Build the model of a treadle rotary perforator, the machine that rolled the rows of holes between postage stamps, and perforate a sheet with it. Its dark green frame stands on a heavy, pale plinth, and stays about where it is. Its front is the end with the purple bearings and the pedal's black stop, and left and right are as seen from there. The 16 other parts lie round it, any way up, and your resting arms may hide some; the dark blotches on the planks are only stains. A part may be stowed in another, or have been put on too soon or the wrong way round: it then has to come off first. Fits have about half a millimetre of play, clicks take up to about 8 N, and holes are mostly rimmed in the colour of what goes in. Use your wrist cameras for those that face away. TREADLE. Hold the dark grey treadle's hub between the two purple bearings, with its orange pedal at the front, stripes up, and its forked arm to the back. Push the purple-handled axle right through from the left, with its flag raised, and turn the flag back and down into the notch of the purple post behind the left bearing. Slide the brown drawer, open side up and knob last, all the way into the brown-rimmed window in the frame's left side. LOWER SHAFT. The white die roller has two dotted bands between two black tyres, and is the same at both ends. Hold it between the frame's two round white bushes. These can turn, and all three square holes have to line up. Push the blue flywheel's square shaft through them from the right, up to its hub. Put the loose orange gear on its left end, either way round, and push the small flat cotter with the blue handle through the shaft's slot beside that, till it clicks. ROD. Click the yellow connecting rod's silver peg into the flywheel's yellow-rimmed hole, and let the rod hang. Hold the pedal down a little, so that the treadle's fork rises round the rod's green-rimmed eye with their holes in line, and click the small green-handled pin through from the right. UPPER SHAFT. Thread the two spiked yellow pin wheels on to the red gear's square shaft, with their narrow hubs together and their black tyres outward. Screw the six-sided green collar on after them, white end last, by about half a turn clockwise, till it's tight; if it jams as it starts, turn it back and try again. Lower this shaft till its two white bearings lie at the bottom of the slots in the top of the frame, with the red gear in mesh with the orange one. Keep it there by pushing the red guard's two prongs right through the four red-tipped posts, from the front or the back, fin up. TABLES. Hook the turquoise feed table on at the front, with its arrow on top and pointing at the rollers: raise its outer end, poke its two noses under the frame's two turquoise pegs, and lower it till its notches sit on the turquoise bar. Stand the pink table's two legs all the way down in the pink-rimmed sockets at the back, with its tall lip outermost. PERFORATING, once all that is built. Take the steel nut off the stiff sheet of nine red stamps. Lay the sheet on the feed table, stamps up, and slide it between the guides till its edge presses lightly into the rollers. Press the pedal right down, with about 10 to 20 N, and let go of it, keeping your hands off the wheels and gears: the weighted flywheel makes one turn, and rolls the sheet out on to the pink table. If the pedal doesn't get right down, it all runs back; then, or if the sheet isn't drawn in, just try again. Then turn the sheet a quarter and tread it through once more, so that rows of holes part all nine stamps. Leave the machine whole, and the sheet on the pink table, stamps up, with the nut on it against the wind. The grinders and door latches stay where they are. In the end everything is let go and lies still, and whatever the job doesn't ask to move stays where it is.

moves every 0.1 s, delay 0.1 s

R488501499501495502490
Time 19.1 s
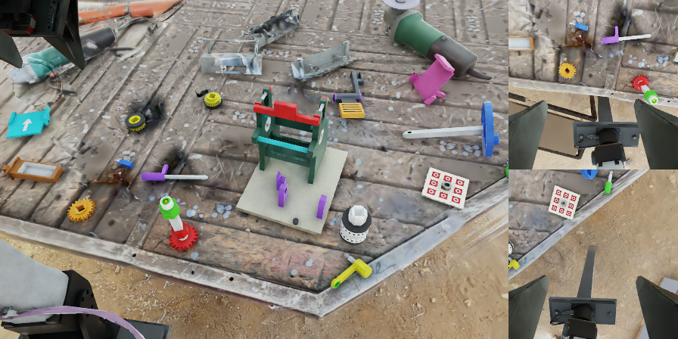C551 R597568324506587548599501486087 L428566352504588548599502488087

R476502498502491503490
R457501505504481503484
R443496511507473502489
R436495520508470502484
R435496525508471502489
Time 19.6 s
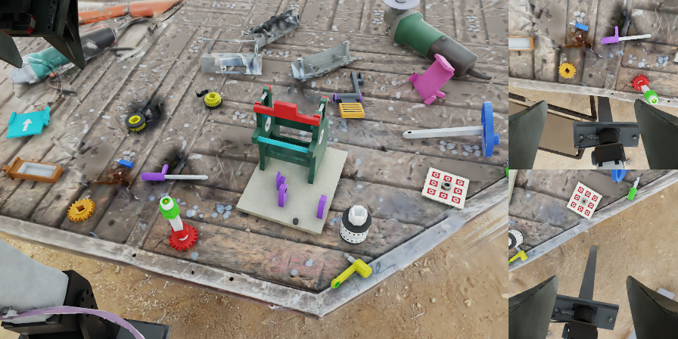C551 R585570327495587549600503505066 L428566352504588548599502488087

R433502525507470503483
R431508523505469503489
R430514519504468503488
R429516518505467504494
R429519517505467504500
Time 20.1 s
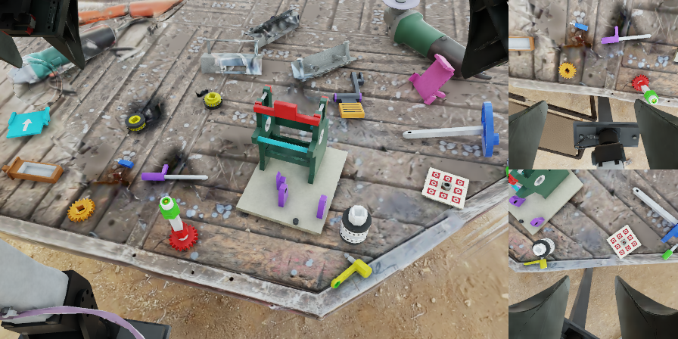C551 R558572338472581551589502545043 L428566352504588548599502488087

R429522515504466504500
R429526514504466504500
R429528514504466505500
R431521514506467505500
R433513514508469506500
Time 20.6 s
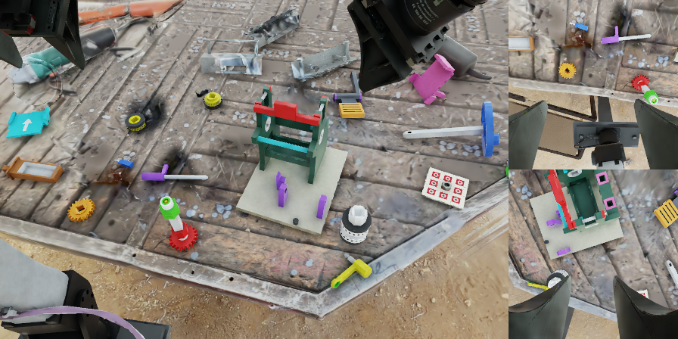C551 R530582348449576541563500578042 L428566352504588548599502488087

R446508511507475506500
R457503509506481506500
R473504503503488504500
R482508498500493503500
R488504497500495502500
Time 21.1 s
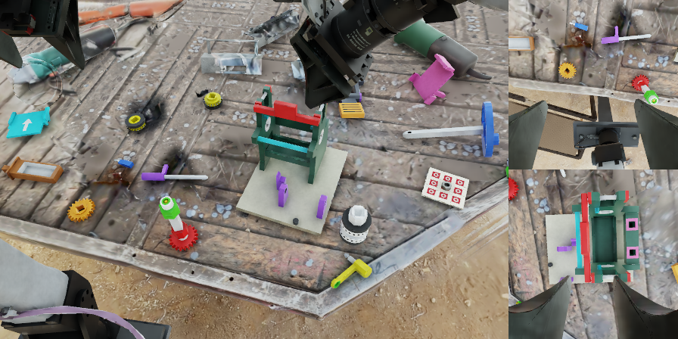C551 R514590352438573530543499590042 L428566352504588548599502488087

R491504496499496502500
R492502496499496502500
R492502496499497501500
R493502496499497501500
R493502497499497501500
R494501497499497501500
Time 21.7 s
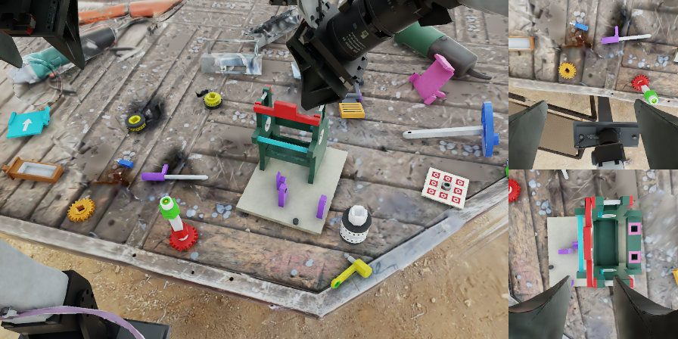C551 R513591352437573529541499591042 L428566352504588548599502488087

R496501499
R498499499
R499498500
R499497500
R500497500
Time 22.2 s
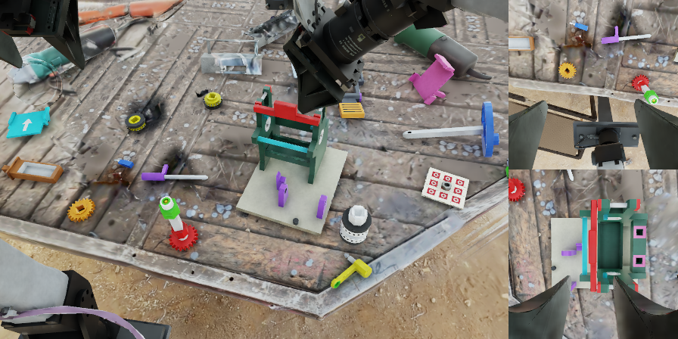C551 R512592351436572526539501592042 L428566352504588548599502488087

R500497500
R500497501
R500497501
R500497501
R500497501
R500497501
R500498501
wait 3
R500502503501502499500
R501505505502503498500
R496510507501503498500
R492516508499504499500
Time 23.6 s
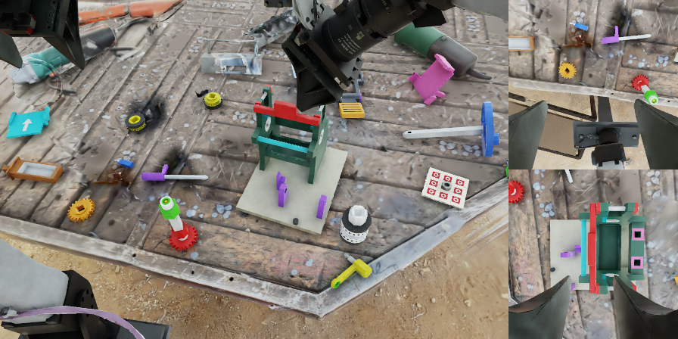C551 R511591352436572528539499592042 L428566352504588548599502488087

R489522507498504499500
R489525507497504499500
R491525504497504498500
R493526502496504497500
R497524500496504497500
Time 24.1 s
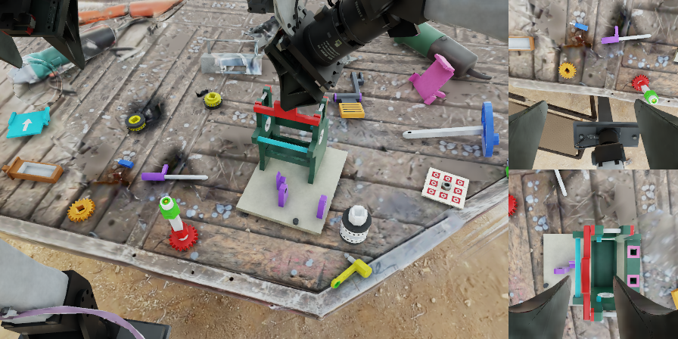C551 R505594356435570530539497592042 L428566352504588548599502488087

R500521500496504498500
R501516498496502499500
R500514496496500499500
R500514496496500499500
R500513496496500499500
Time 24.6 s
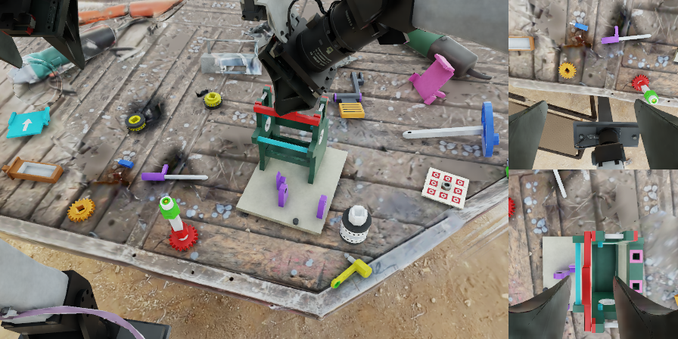C551 R504597356436570530540497592042 L428566352504588548599502488087

R500512496497500499500
R501511496497500499500
R501511496497500499500
R501511496497500499500
R501510496497500499500
R501508498
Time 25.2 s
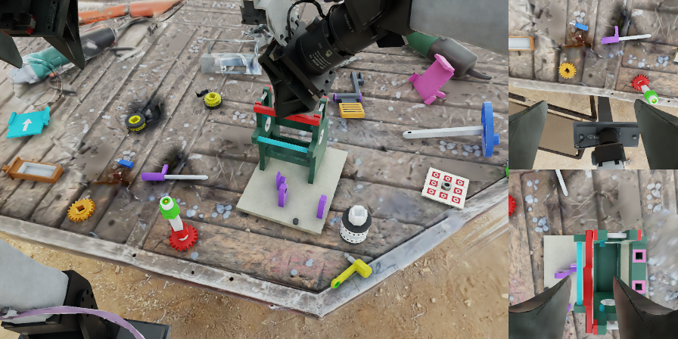C551 R504598355436571529539498592042 L428566352504588548599502488087

R500504499
R500502499
hold
hold
hold
